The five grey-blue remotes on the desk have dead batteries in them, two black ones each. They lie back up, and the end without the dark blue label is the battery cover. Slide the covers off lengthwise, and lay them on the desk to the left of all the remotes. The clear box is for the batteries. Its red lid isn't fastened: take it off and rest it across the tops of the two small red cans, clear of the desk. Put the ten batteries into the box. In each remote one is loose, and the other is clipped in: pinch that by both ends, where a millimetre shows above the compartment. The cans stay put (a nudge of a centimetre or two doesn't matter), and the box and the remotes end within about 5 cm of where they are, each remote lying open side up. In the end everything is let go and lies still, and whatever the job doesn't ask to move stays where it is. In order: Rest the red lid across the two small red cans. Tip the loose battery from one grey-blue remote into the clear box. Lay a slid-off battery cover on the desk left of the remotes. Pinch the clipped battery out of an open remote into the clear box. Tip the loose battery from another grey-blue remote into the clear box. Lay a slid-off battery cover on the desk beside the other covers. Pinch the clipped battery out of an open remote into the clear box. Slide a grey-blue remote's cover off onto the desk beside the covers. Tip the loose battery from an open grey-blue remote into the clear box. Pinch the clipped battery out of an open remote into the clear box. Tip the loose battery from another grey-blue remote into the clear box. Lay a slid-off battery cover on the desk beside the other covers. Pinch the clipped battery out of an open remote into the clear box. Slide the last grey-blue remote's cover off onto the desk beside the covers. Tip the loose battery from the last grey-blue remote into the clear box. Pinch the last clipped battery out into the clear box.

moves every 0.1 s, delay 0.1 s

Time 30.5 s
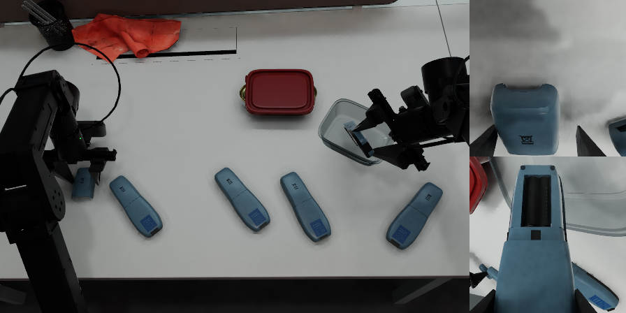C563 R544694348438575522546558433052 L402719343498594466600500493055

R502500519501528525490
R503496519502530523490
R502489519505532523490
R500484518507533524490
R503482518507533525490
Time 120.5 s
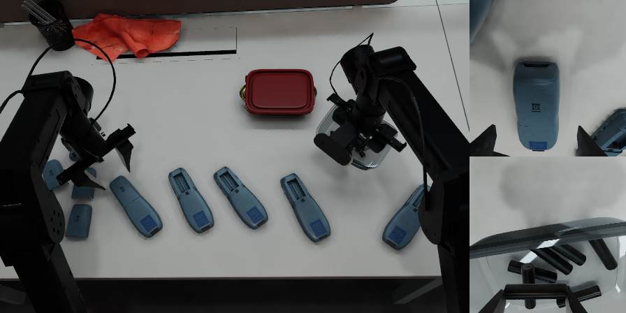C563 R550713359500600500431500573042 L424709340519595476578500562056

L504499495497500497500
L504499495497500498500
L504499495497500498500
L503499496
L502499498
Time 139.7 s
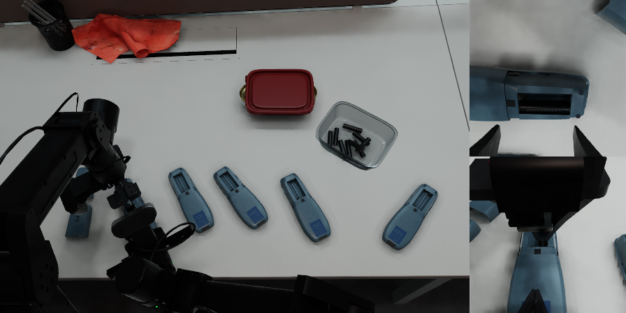C563 R436710318457540581588500547000 L429711336502600500453501588050

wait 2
R499506500 L498505501
R498512500499499499500 L496510503500500501500
R497515500 L497513504
R497513500 L498513504
R496509500 L499511503
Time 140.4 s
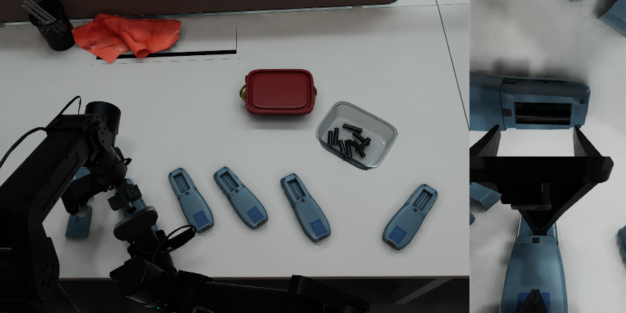C563 R437716318458541581588499547000 L428714336501600499453501588050

R497508500 L499511502
R497504500 L499511502
R498504500 L499511502
R499504499 L499508502501501500488
R499504499 L499508502501501500488
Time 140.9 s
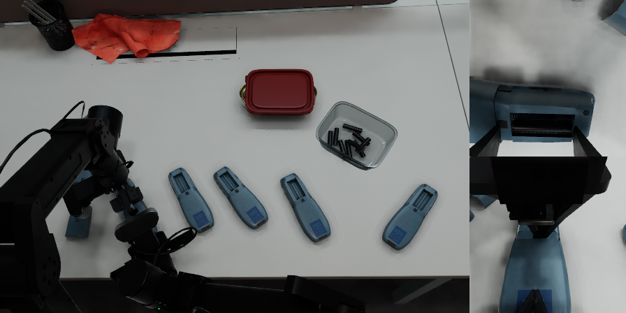C563 R436717318457540581588500547000 L428716337501600500453500588046

R499504499 L500508501500501500493
R499504499 L501508500
R499504499 L500508500
R499503499 L500508500
R499503499 L500508500499501500506
R500503500 L500508500
R500503500 L500503499
R500503499 L500499499
R500503499 L500495499
R500502499 L501491499
R500503499 L501486499
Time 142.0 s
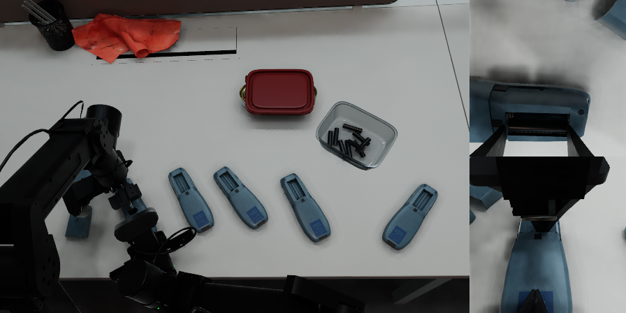C563 R436716318456540581588501547000 L428715337500600501453500588042

R501503499 L501481499
R502490499 L501480499
R503476499 L501481500
R502476501 L501490500
R500477503503502503500 L501496500
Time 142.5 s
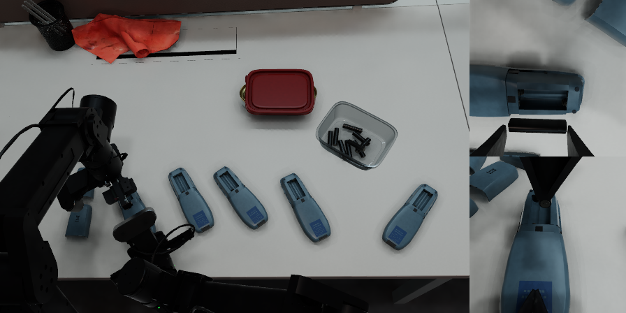C563 R437716317457545578587498550000 L427708336500600500453500588042

R498479504503502505500
R498479504503502506500
R498478504504503506500
R497477505504503506500 L501499501
R498481505503503505500
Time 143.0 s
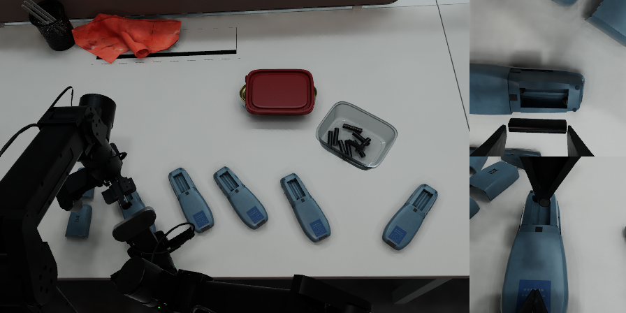C563 R436714317456543579587499549000 L427707336500600500453500588042

R499488503502502503500
R500495501
R500498500
hold
hold
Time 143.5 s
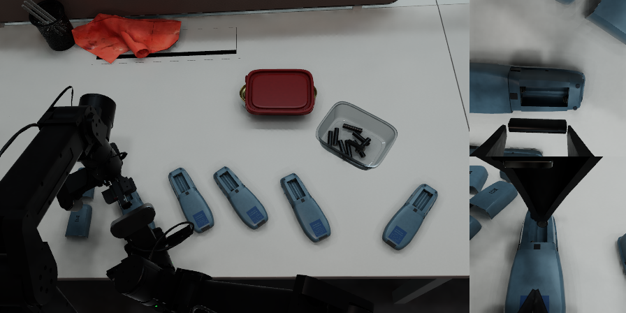C563 R436711318456541580588500548000 L428707336501600500453501588042

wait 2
R509498500499500500514 L510499503502505499500
R518497500498501499506 L519498505503511498500
R535495500495502498505 L537495510507522497500
R549496499492502498500 L549493514510530497500
R561495498490502497507 L562491518514538497500
R567496499489503497506 L566491520515541498500
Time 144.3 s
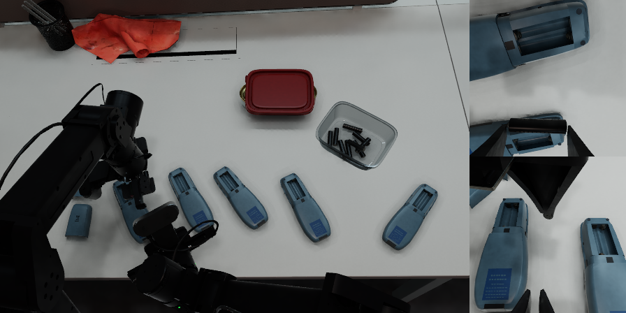C563 R454707316460548578589501545010 L446705340507599509489492599042

R569496497488503496509 L568491521517542499500
R569497496488503496507 L568492521518542501500
R569498495488503495510 L568493520519541503500
R569499494488503495507 L568493521521541505500
R570500494488503495509 L567495522523540507500
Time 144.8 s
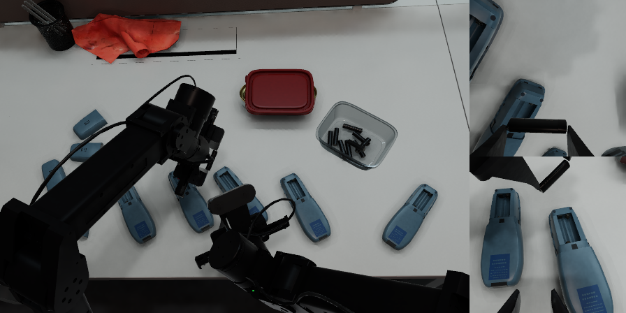C563 R488700316468561572592503538024 L480701348519594527553466578042

R571500494488503495507 L567496523524539508500
R571500494488503494510 L568497523525538510500
R571499493488503493507 L568498523526538511500
R570500492487503493509 L568499523527537513500
R571501491487502493507 L568499523529535514500
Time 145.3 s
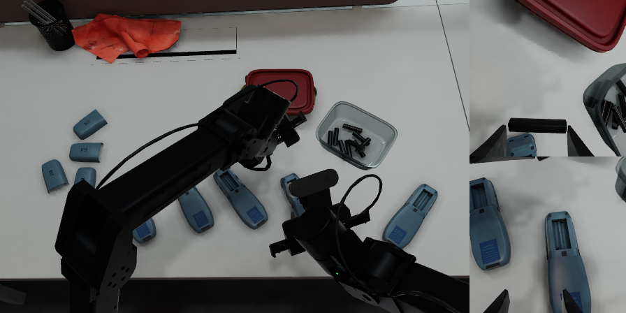C563 R522694315477573565596504529039 L513701356530584545590460516042

R571501490487502493510 L568499523530534515500
R570501489487502493507 L569498522530533516500
R562502489487501494508 L564498521530529516500
R555501490488500495505 L559499519529527516500
R537501492490499497500 L541505515521518512500
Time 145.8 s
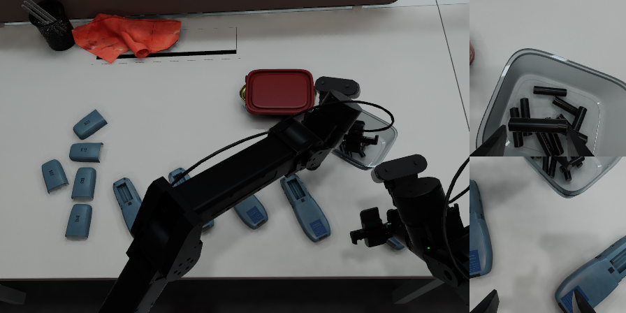C563 R556691314489583555598500520053 L545703365539569560589489455042

R523502493492498498500 L524511511514511508500
R509504494494497499500 L510516509508504504500
R501505495496497500500 L505518507505501500500
R498505496497498501500 L503513505503499499500
R498505497497498501500 L502509504503499498500
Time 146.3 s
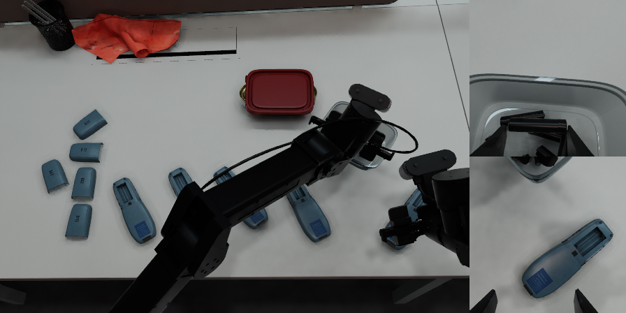C563 R562690313491585552598498520053 L550712367540567563584502445042

R498505497497499501500 L502503504503499498500
R498505497497499501500 L502498504502499498500
R498504497 L502495505502499498500
R499503498 L501497504
R500502499 L501499503
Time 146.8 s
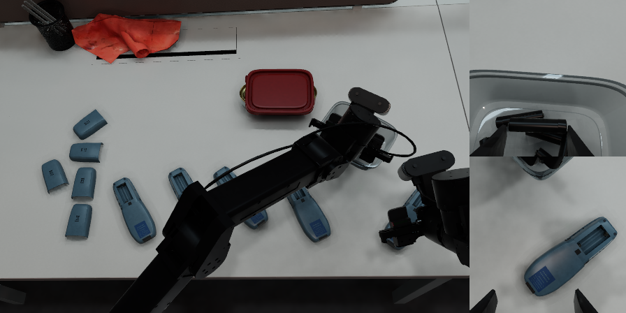C563 R562691312490586550598500521053 L551713367540566564584501445042

R500502499 L501499503
L501499503
L501498502
L500497502
hold
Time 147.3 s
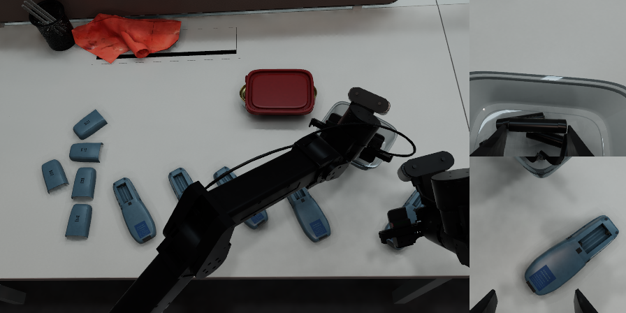C563 R562691312489586549598500521053 L551713368540565564584501446042

hold
L500499500500500500514
L500499500500500500510
L500500500500500500505
hold
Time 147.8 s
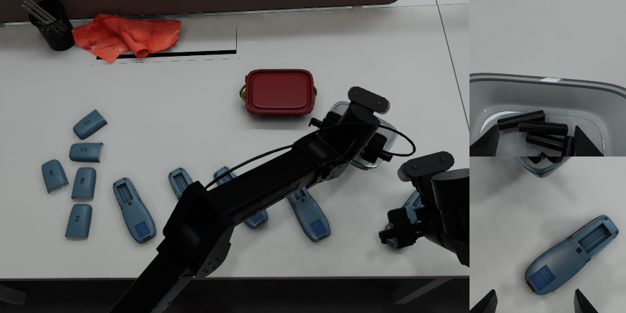C563 R562691312489586549598500521053 L551713368540565565584501446052

hold
hold
L500491500
L500482499
L494472501
L488465502500498500500
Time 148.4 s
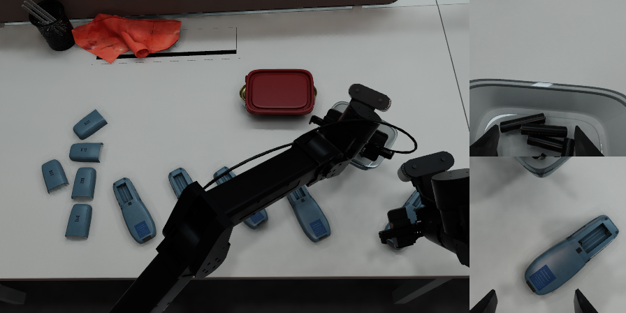C563 R562691312489586549598500521053 L550709368540565564584502446052

L467469510500494500500
L447479516500491501500
L437486521500489500500
L435486523500488499500
L445484519501490499500
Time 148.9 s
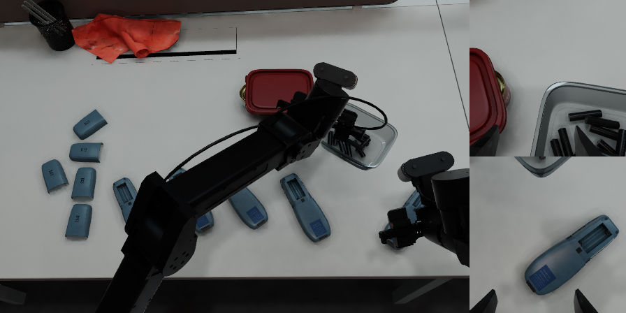C563 R562691312489586549598500521053 L526698376530566569591502458052

L455485514501492499500
L469491509500495499500
L478495506500496500500
L491498501
L498499499
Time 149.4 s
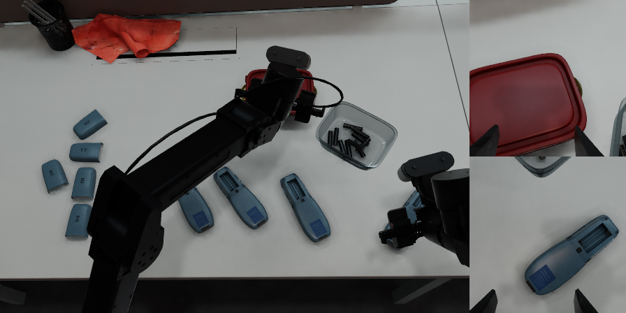C563 R562691312489586549598500521053 L512694380524565572594502467052

hold
hold
hold
hold
hold
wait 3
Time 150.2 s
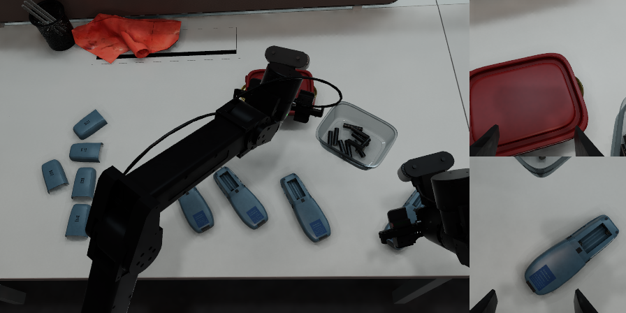C563 R562691312489586549598500521053 L512694380524565572594502467052

hold
hold
hold
hold
hold
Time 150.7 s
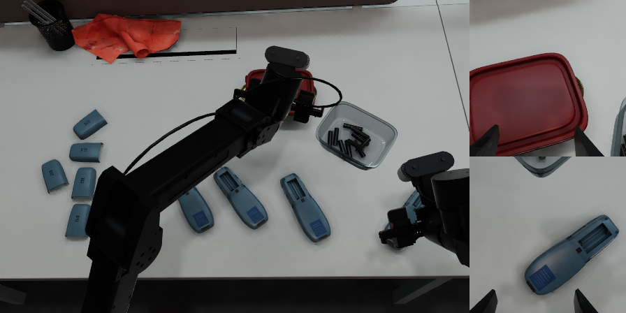C563 R562691312489586549598500521053 L512694380524565572594502467052

hold
hold
hold
hold
hold
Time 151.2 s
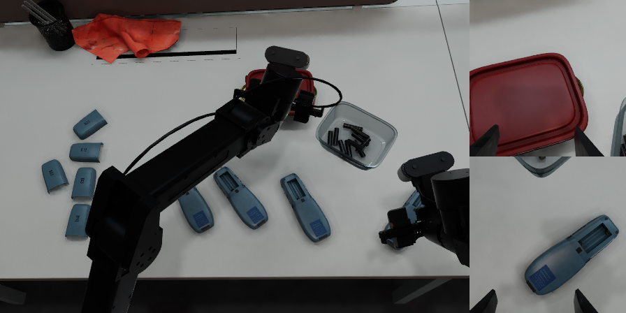C563 R562691312489586549598500521053 L512694380524565572594502467052

done
